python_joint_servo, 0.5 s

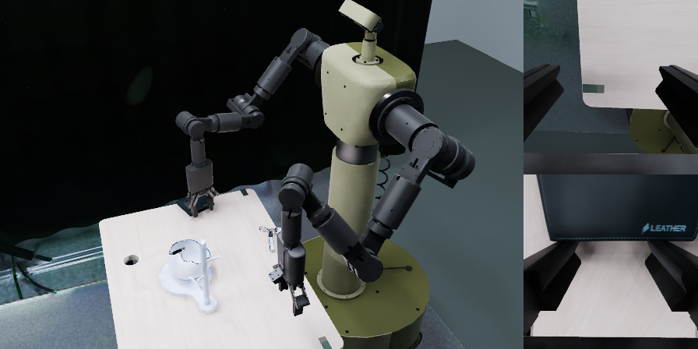R joints -51 90 73 -67 11 103 87, 484 -223 15, 1 1 -100, -95 -32 -1, 55. L joints -126 -79 111 -110 -33 138 -39, 408 417 174, -3 0 -100, 3 -100 0, 74. Camera 787 1239 1186, -28 -78 -56, -94 34 0
right.servo_j([-0.897, 1.576, 1.279, -1.163, 0.192, 1.799, 1.526])
right.gripper.move(0.055)
left.servo_j([-2.196, -1.386, 1.940, -1.923, -0.574, 2.416, -0.683])
left.gripper.move(0.074)

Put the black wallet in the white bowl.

right.servo_j([-0.911, 1.526, 1.288, -1.316, 0.240, 1.880, 1.522])
